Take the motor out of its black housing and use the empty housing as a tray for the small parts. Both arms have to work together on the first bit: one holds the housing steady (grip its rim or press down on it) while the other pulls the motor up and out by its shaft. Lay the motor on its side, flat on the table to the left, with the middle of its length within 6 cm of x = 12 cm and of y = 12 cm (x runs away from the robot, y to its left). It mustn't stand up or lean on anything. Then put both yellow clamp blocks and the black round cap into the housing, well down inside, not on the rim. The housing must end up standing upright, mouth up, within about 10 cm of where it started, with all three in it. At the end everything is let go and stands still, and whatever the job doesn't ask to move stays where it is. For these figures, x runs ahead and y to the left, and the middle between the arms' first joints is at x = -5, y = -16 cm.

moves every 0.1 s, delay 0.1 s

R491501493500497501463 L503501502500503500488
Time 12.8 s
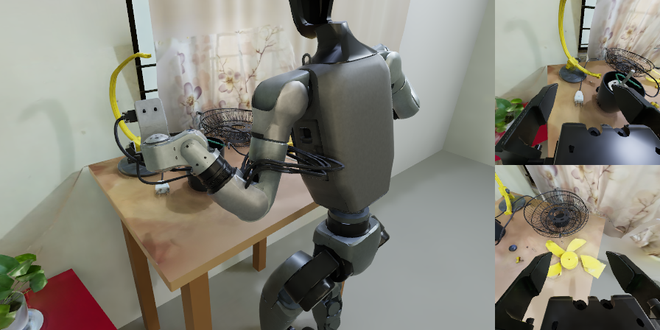C528 R557573506429559537549504587082e601568459 L450577416470528591594494532082e500587375

R482502485500493502463 L507501504501506501488
R472503477501489503477 L511502506502510501493
R468503474501487503495 L514502507502512501500e505496488
R466503472501487503500 L515502508502514501500e504494485
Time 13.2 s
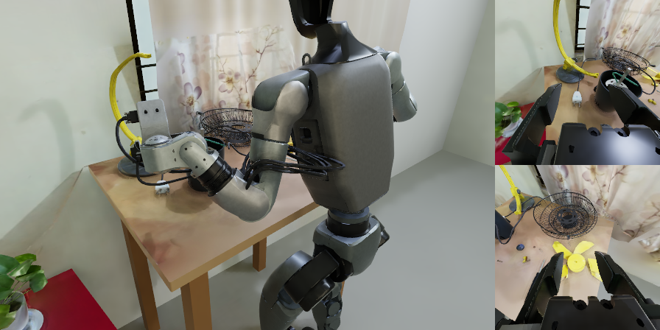C528 R550574501424557531541506591046e599570459 L452577417476527593596494526070e501587375

R477502481501491502500 L511500507502510501500
R477504480500491502500 L510499508503510501500
R473504478500489503500e494505500 L512501507502511501500
R466504472501487504500e491507501 L514502507502513501500e501493487
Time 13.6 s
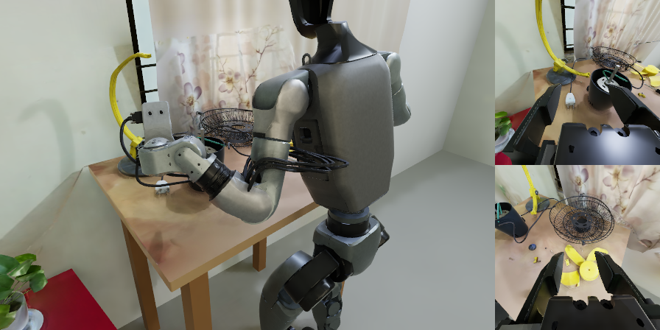C528 R543575495420555523532506595046e596573459 L455578419486525596599495516070e502586372

R475502478500489503500 L511501505501510501500e501492485
R474502478501489503500 L511499506502510501500
R472502477501489503500 L512499508504511501500
R466503471501486504500 L513500508503512501500
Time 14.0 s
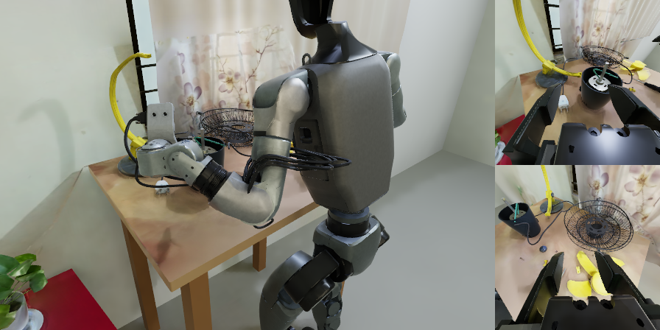C528 R532577486415551512519508598046e593575459 L459579422500524597600495501070e502584368

R477503478501490502500 L510500505502509501500e498492489
R477504478501490502500 L510500505502509501500e498490486
R472503476501488503500 L512500506502511501500
R466503471501486504500e489502505 L513499508504512501500
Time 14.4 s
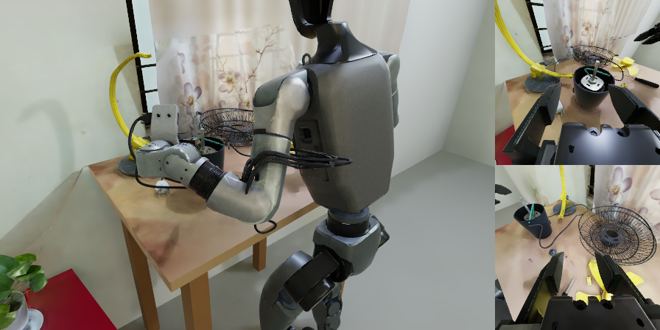C528 R523578479413549502506508600046e589578459 L463580424511522597599496489070e501582366

R476502479501490503500e495499505 L509499505502509501500
R476503476500489503500 L507499503502507501500e496492492
R472502475500488504500 L507499502502506501500e496490489
R466503471500486504500 L507499503502506500500
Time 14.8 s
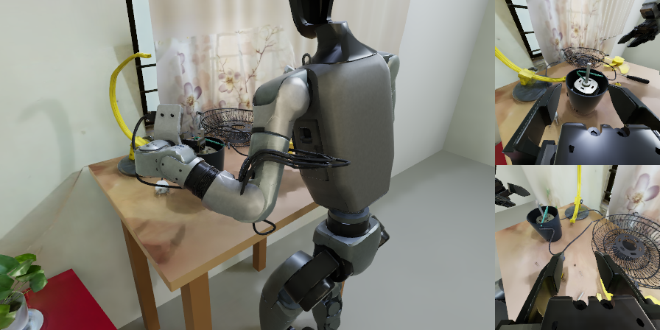C528 R514579471411546491493507600046e586579460 L466581426522521595598498478070e499581365

R476503479501490503500 L504498503503504500500
R476503479501491503500 L501498500
R473503476501489504500 L500497499e499493493
R467503472501487505500e480500507 L500497499e499491491
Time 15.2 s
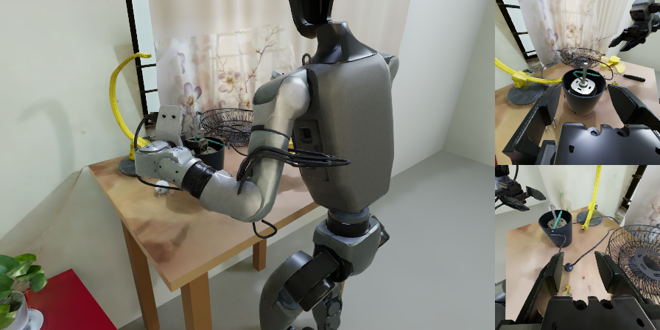C528 R505581463412542480481506598046e580580462 L468581426526520595597498474070e499579364

R477503480501490503500 L500497499
R477502479501490503500 L499497500
R477501477500490503500 L499497499
R476500478501490504500 L499498499
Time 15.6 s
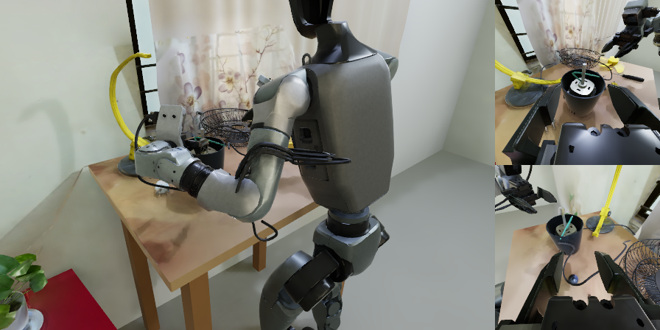C528 R498582458413540471471505595046e576580463 L468581427526519595596499474070e498577362

R480501482501492503500 L499497499e499493494
R483500485501493503500 L499497499e499492493
R486498487501494503500 L499497499
R488498489501495503500 L499497500
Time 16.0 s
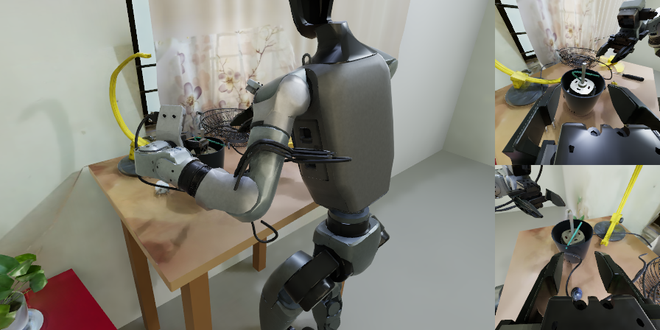C528 R491583451415538463462504592046e570580464 L468581426526520594596498473070e498576361

R490497490501495503500 L499498499
R491497491501496502500 L499498499
R492496491501496502500 L499498499
R492495491500496503500 L499498499e499494495
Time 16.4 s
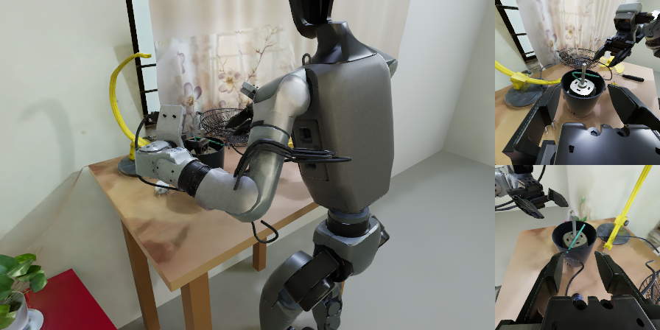C528 R488584449416537460458504591046e567580464 L468581427526519595596499473070e498576361

R493496492501496503500 L498497498e499493494
R494495493501497503500 L498497499
R495495494501498502500 L498496499
R497494495501498502500 L499497499
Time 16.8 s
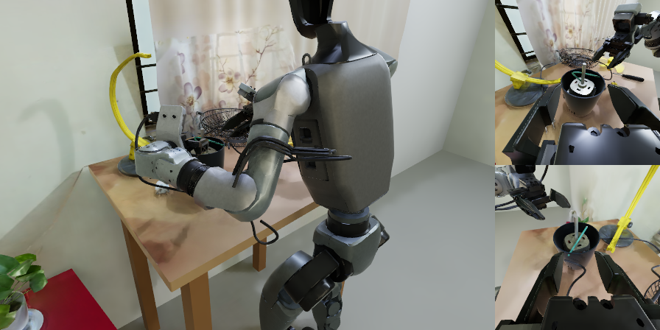C528 R486585448417537458456503590046e566580464 L468581427526519595596498473070e497574359

R497494497 L499497499
R498495497 L499497499
R498495497 L499497499
R498495497 L499497499
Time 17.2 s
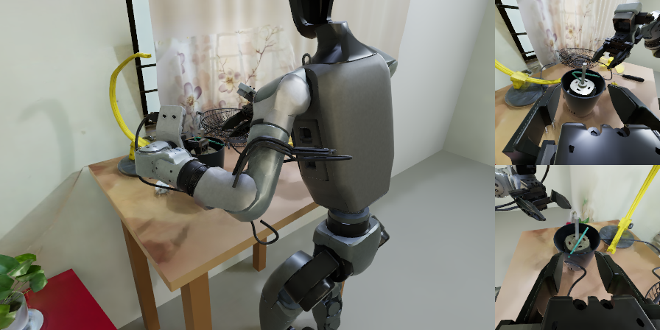C528 R485585447417536457455503589046e565580464 L468581427526519595596498474070e497574359

R498495497 L499497499
R498495497 L499497499
R498495497 L499497499
R498494497 L498498499
R499495497 L498498499
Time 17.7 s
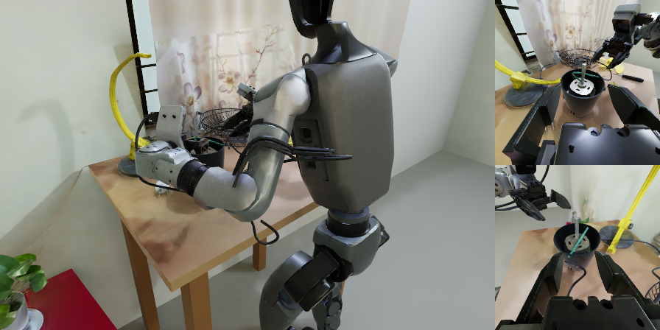C528 R485584447417536457455503589046e565580464 L468581426526519595596498474070e497574359

R499497498 L498498499
R499497498 L498498499
R499497498 L498498499
R499497498 L498498499
R499497498 L498498499
R499497498 L499499499
R500498498 L499499500
R500498499
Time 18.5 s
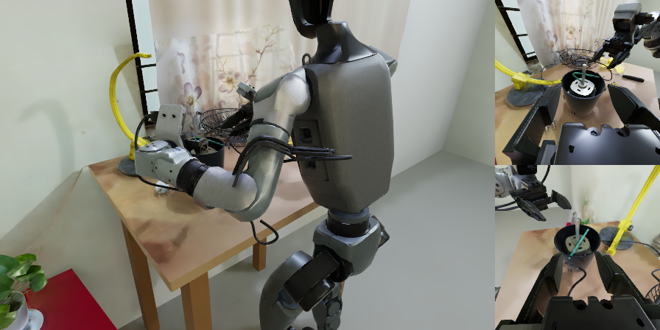C528 R485584447417536457455502589046e565579464 L468580426526519595597499474070e497574359

R500498499
hold
hold
R493503496 L502502507502499499466
R486508493 L504505515505499499466
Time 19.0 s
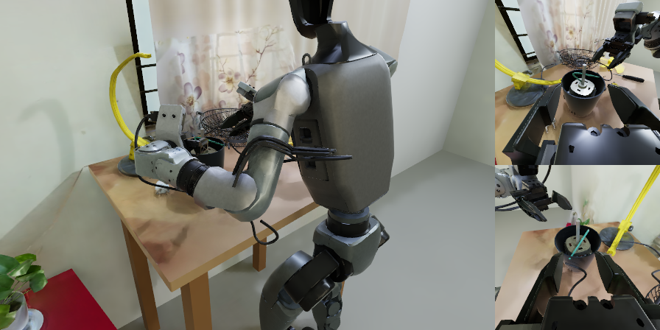C528 R485584446417536456454502589046e565580464 L468580426525518595597499474063e497574360

R487513495 L509509524507500498479
R493516499 L510511527506501499500
R497512501 L508510521503501499500
R499510500 L507508518
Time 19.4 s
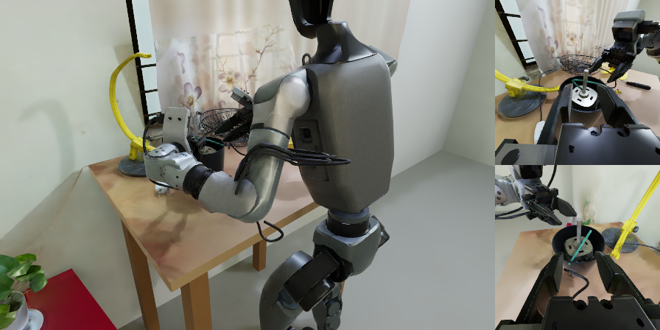C528 R481587445417535456454502589046e562580463 L469582433525511596597499475036e498578363

R500508500 L507506516500501499500
R500508500 L507505516
R500507500 L507504513
R501507501 L506503511
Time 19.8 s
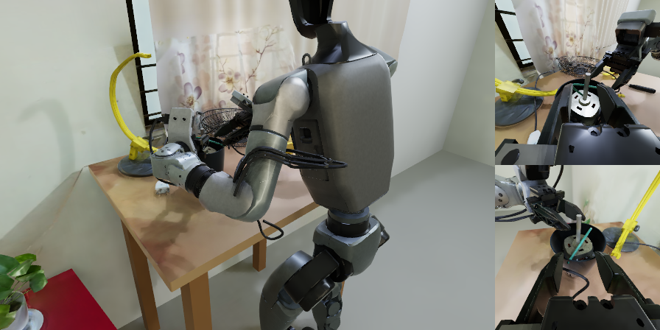C528 R481589445417534456454501589046e563581462 L471583439525509596597499475036e497580366

R501507500 L505503510
R502507501 L505502510
R502507501 L505503509
R502507501 L505502509
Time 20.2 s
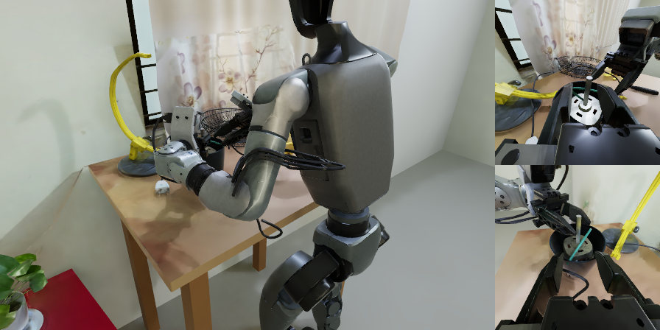C528 R480589445417534456453500589046e563581462 L472584442525509596597498475036e497581367

R502507501 L505502508
R502507501 L505502506
R502507501 L504501503
R502507501 L503501502501501500464
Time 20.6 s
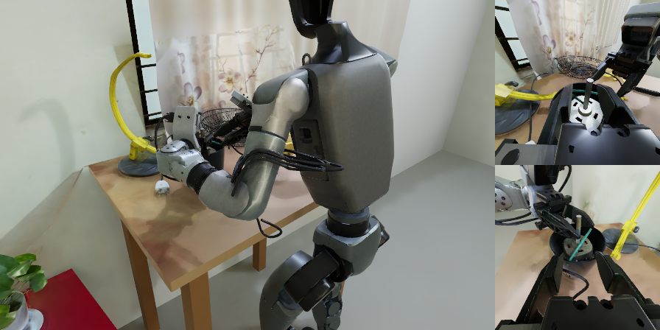C528 R480589445417534456453500589046e563581462 L472584444525509596597498475036e497582368

R502507501 L503500502501501501464
R502506501 L503500502500501501479
R502506500 L502501502500501500493
R502505500 L502501502500501500493
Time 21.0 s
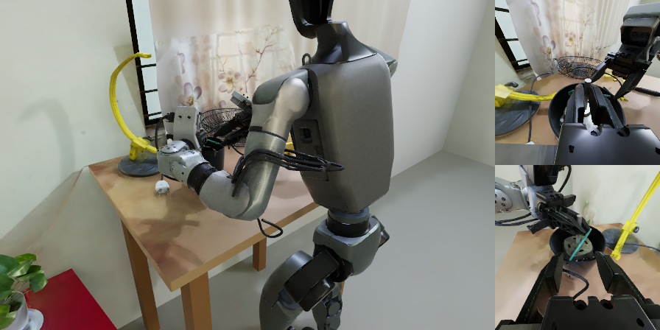C528 R480589445417533456454500589046e563581462 L473584444525509596597499475008e497582369

R502505500 L503501502500501500493
R502505500 L503501502
R501504500 L503501502
R501504500 L503501502
R502505500 L503501502
R502505500 L503501502
R501504500 L502501501
R501504500 L502501500
R502505500
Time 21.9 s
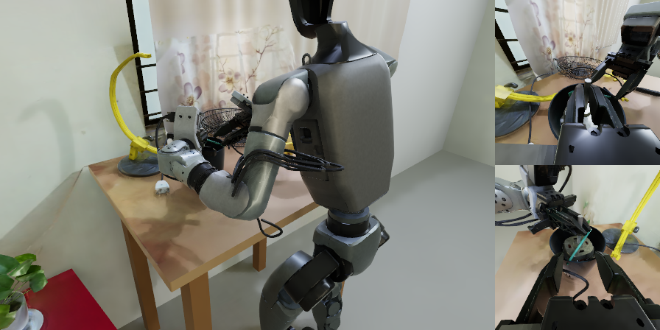C528 R480589445416533456454500589046e563581462 L473584444525509596597499475008e497582369

R502504500
R501504500
R501504500
R501504500
R502504500
R502504500 L500491501501500501493
R501504500 L500480501503500502493
R501504500 L499466501503500502493
R501504500 L497452500505500503493
R501504500 L498447501507500504493
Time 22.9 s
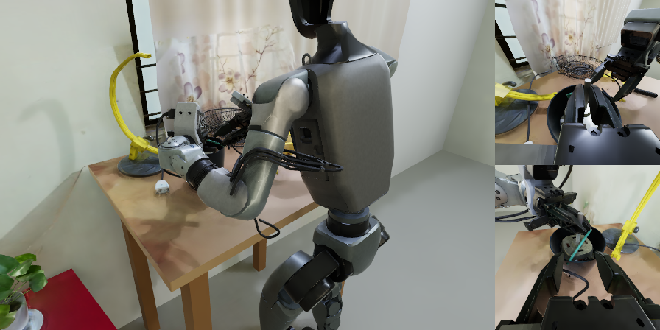C528 R480589444416533456454500589046e563581462 L473581444525512596597496475008e495580368

R501504500 L498447502506500504493
R501504500 L497447501505500503493
R501503501 L497447501506500504493
R501503501 L497446499506500503493
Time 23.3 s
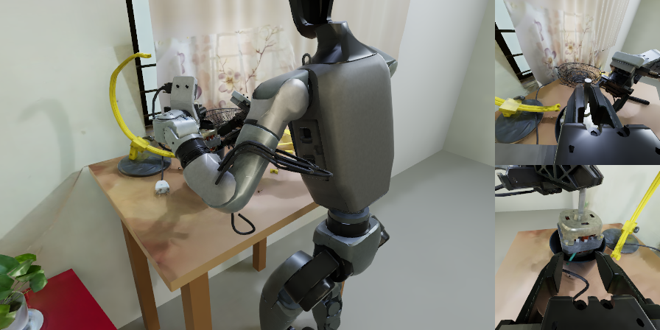C528 R480589444416533456454500589046e563581462 L473567445526512596597498474008e489576368

R501503500 L498446498505500503493
R501503500 L497447497505500504493
R501503500 L498461483502501510493e489482498
R501503500 L499476469498502515493e499484488
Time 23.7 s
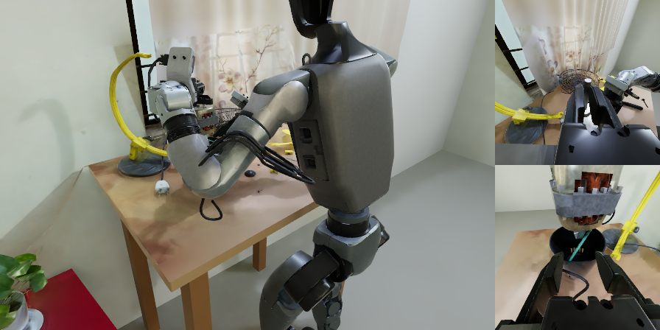C528 R480589444416533456454500589046e563581462 L473554444527513595596500473008e482569368

R501503500 L498488460495502520493
R501503501 L497491460494502523493
R501503501 L497491460495502525493
R501503501 L497493460495503526493
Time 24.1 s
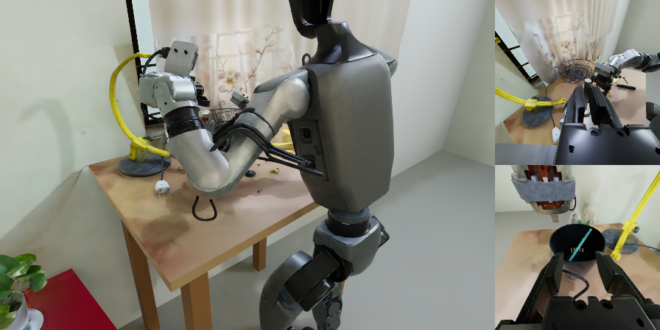C528 R480589444416533456454500589046e563581462 L474554431529528592594511467008e485565362

R504492502 L497497461494503526493
R507481503 L495500463494503526493
R506479496504496494485 L495507468493503526493
R502479489508492492485 L495512473492503525493e522495484
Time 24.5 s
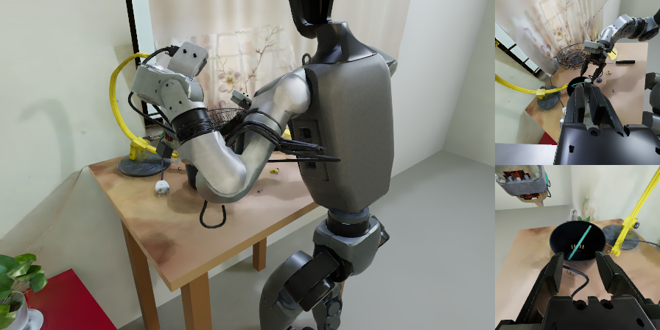C528 R482588445419539457454503589042e562579463 L474556417526544586587529459008e491564356

R498484484512490490492 L495521481491502525493e523495485
R499493480512489488500 L495525486491504525493
R498497479512489487500 L494529494493504525493
R497498480512489487500 L494535497491504524493
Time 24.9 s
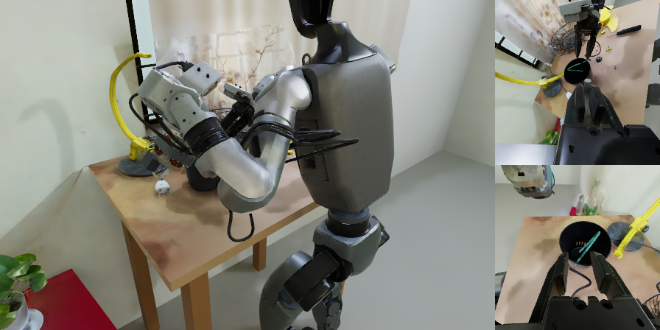C528 R482585441431557455445498583031e552572468 L474565410516559579576543452008e499564352

R499500488508493491500 L495525500493503517493e513495493
R498499489508493492500 L494525501493503518493e513490491
R497497486509491491500 L494528501493504519493
R495495488507492494500 L494521502496503516493
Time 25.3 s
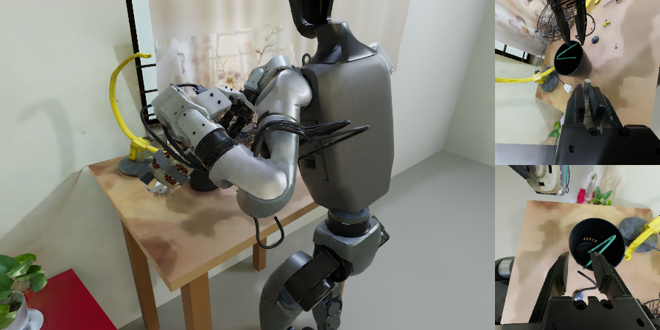C528 R482586436445571457436497577031e542565468 L474577409508570571566549444008e505565350

R497497491505495495500 L495523502494504517493
R497496491504495496500 L495529502493504519493e510495496
R496494493503496498500 L495523501494503516493e508492495
R496494496 L496525501493504516493
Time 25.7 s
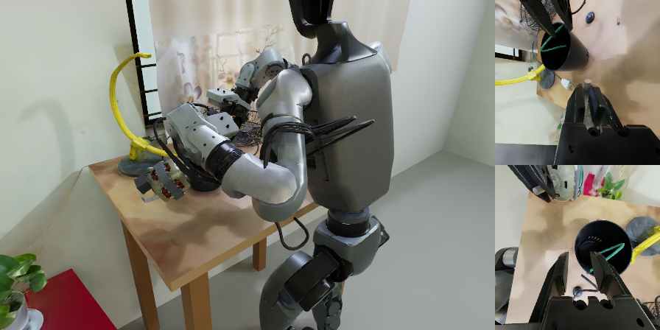C528 R482586433455580460431497572031e536559467 L473588408498577563556553437008e509566350

R496493497 L494527504494505519493
R495492497500498503500 L495522502495504516493
R495491497500498504500 L495525501495504514493
R495491497499498504500 L496528503495504515493
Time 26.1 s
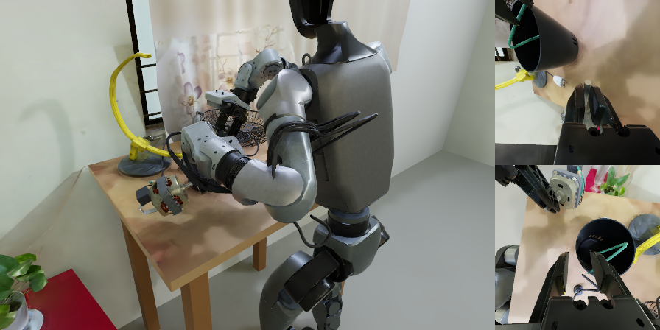C528 R482587433457581460430498572031e535558467 L473598408488582557546555430008e513567350

R495491496499498504500 L495531501495503514493
R495491495499498504500e499492504 L496528501495503512493
R495491496499498504500e499491504 L496523501497503509493
R496491495498498504500 L499525498496501506493
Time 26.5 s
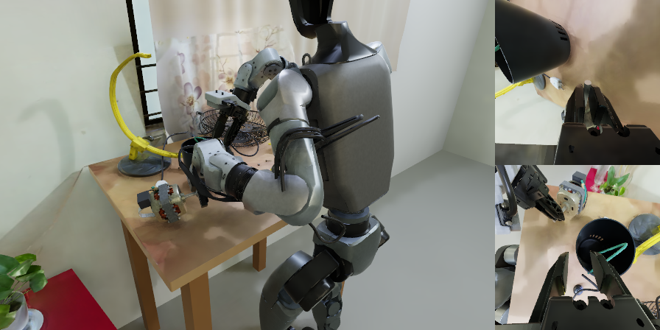C528 R482587433457581460430498571031e535557467 L472607410478581554534559426008e516571353

R495491496498499504500 L500519495496500502493
R494490498499499504500 L500512494496499500493
R494490498499499504500 L500507492496499499523
R494490498499499504500 L499506492496498498523
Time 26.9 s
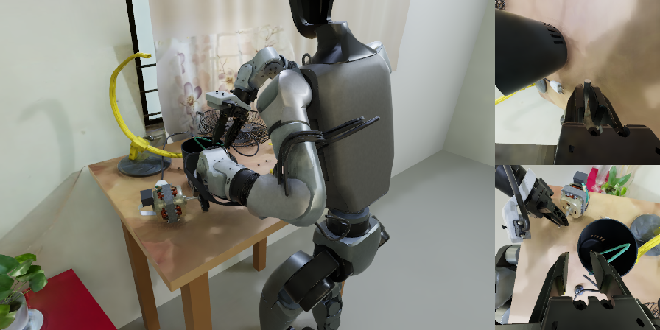C528 R482587432458581460430498571031e535557467 L472611411476580554530559425011e517573354

R494490498499499504500 L499502496498499499516
R494491498499499504500 L500501498
R495490497499499504500
R495490497499498504500
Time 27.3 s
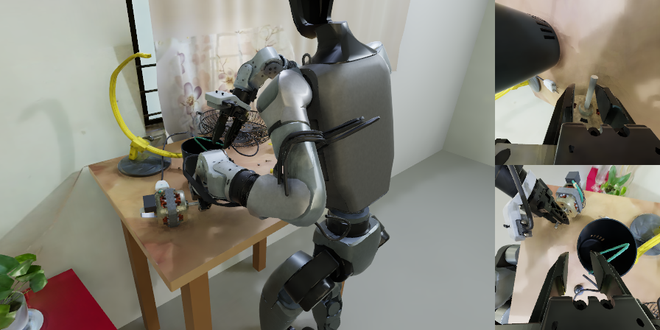C528 R482587432458581460430498571031e535557467 L472612409475582551532557424029e517573354

R495490497499498504500
R494490496498498505500 L503491493
R494490497499499505500 L505481488
R494490497499499505500 L499469485501500501540
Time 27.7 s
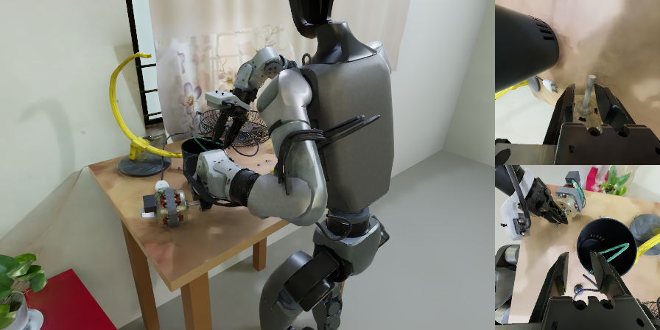C528 R482587432458581460430498571031e535556468 L473611408476583551533556424029e518571353

R495490497499499504500 L492463485501501502540
R495490497498498504500 L488462485501500501538
R495490497498498504500 L483465486501500501519
R494490497498498505500 L479469489502499501507
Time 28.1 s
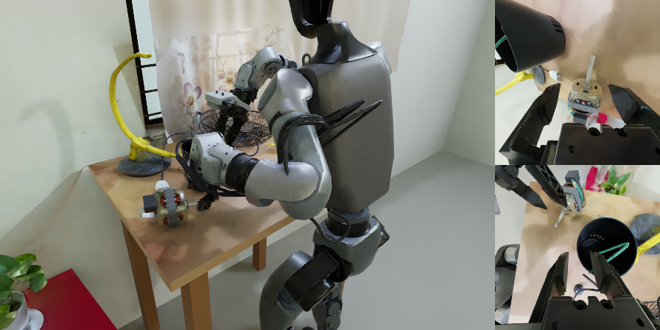C528 R482587433458581460430498572031e535556468 L471600402476583551532556423077e516563348

R494490497499499504500 L478475489
R494490497499499504500e499491504 L481480490
R495491497499499504500e500491504 L485484491
R495491496498498504500 L487486492
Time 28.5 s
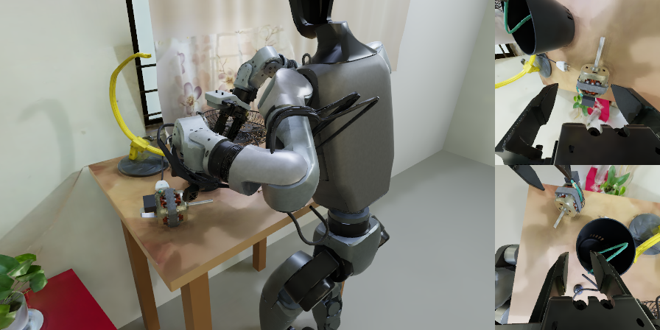C528 R482587433458582461430498572031e535556468 L465592400476582552531557424081e512558347

R495491495498498504500 L489489493
R494490497499499504500 L490490494
R494490497499499505500 L491492494
R494490498499499505500 L492492495
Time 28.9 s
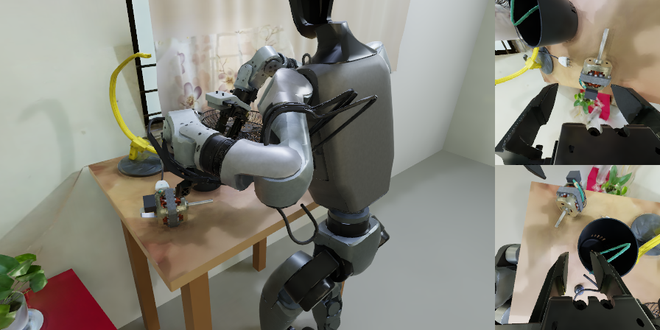C528 R483587432458581460430499571031e535555469 L462589398476582552532557424081e509556346

R494490497499499504500 L492492494
R494490497498499504500 L492492495
R494490497498499504500e500491504 L493493495
R494490497498499504500e500491504 L495495496
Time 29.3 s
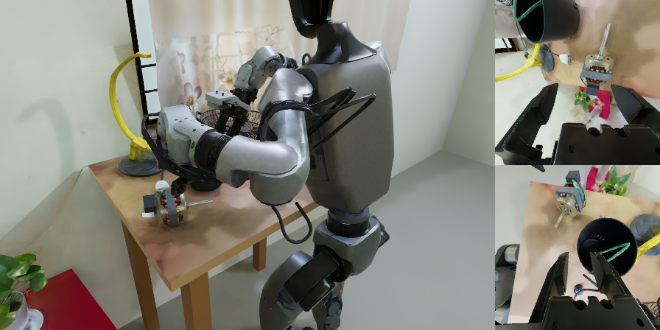C528 R482587432458582460430498571031e535555469 L461587397476582552532557424081e508555346

R494490495498498504500 L496497497
R494490495498498504500 L496498498
R494489497499499505500 L496498497
R494489497499499505500 L497498497
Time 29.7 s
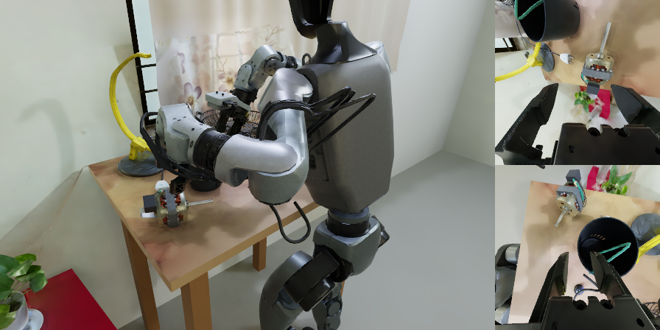C528 R483588432458582460430499571031e536553470 L460586397476582552532557424081e508555346

R494489497499499505500 L497498498
R494489497498499504500 L497498498
R494489497498499504500 L497498498
R494489497498499504500 L497498498
R494489497498499505500 L497498498
R494489497498499505500 L497498498
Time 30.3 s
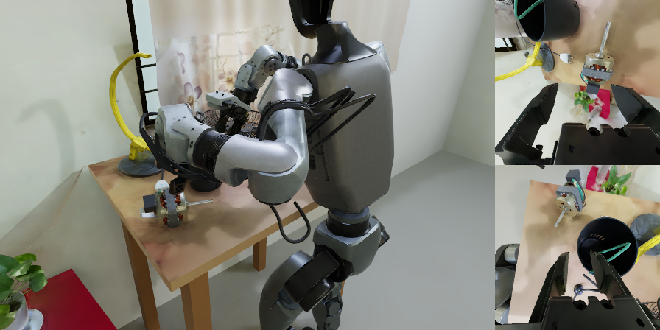C528 R482587432458582460430498571031e536553470 L460586397476582552532557424081e508555346

R494491497499499504500 L497498498
R495492497499499503500 L497498498
R496492498499499503500 L497498498
R496493498499499503500 L498498498
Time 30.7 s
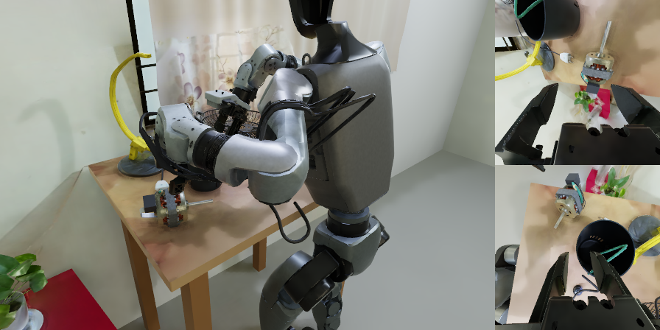C528 R482587432457581460430497571031e536553470 L460586397476582552532557424081e508555346

R496493497499499503500
R496493497499499503500
R496493498499499503500
R496493497499499503500
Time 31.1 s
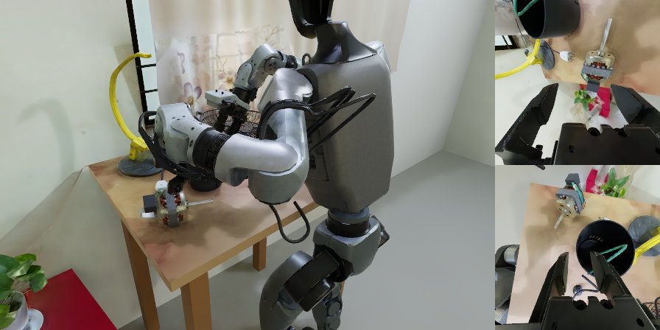C528 R482587432457581460429498571031e536553469 L459586397475582551532557424081e508555346

R496493497499499503500
R496493498499500503500
R496493498499499503500
R496493497499499503500
R495499495499499503500
R493505494499499503500
R491512492499499503500
R489515492499500503500
R489515492500500503500
R490513493500500503500
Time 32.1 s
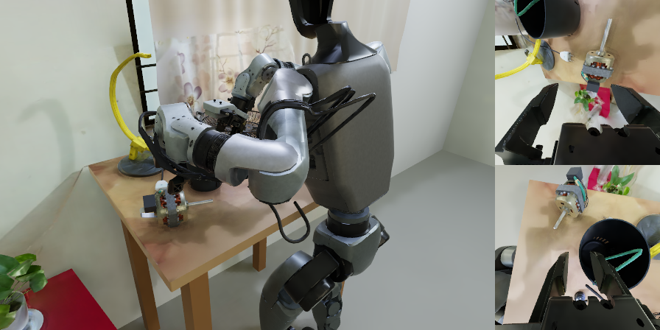C528 R481593430458581459429499571031e535556468 L459586397475582551532557424081e508555346

R492505496500500504469
R494499497499500503469
R495495497499499503483
R498496497499499501495
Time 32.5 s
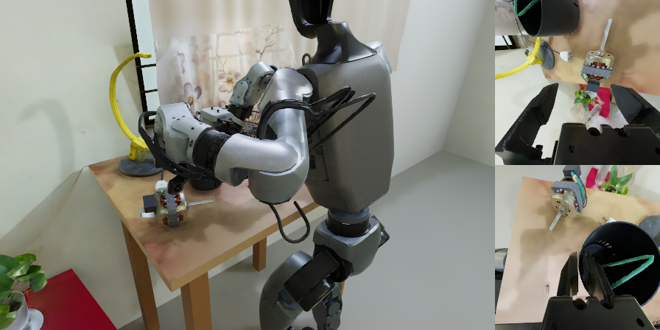C528 R479596429456580460430496571007e535558467 L459586397475582551532557424081e508555346

R498496497499499501495
R498497497499499501495
R499497497
R499497497
R505494494
R510492492
R513490491
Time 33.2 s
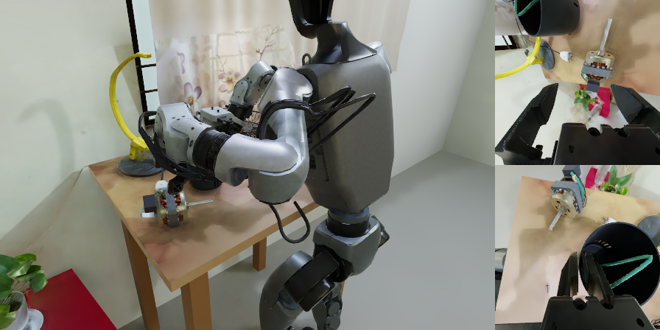C528 R479595429455580461430495571006e535558467 L459586397475582551532557424081e508555346

R510491492497499501495
R507494494
R505496495
R505497494
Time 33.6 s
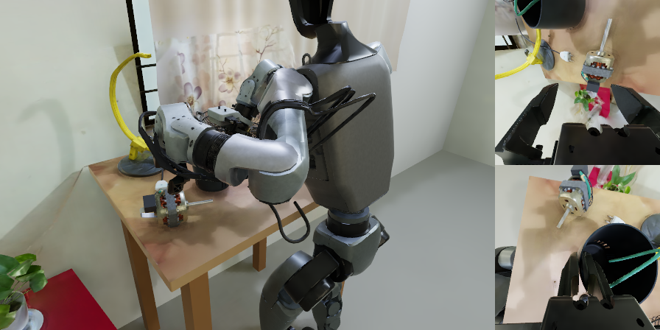C528 R483595427456580461430496571006e536560467 L459586397475582551532557424081e508555346

R506498494
R507499494e502498504
R507499493e502498504
R506499493
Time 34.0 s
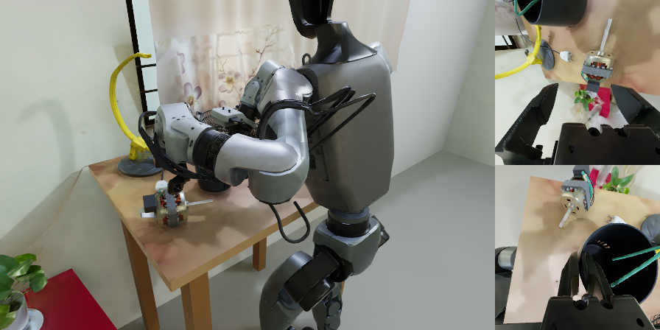C528 R485595427454580461430495572006e538561467 L459586397475582551532557424081e508555346

R504499494
R503499494
R502499495498498499522
R502498495498498499522
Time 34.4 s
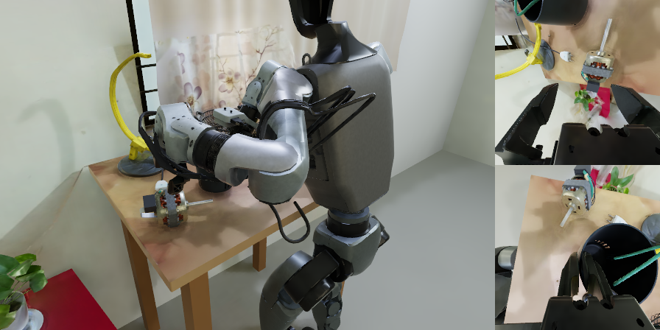C528 R486595426454580461430495571008e538560468 L459586397475582551532557424081e508555346

R500497497498499501515
R498496498
R497495497
R497494496
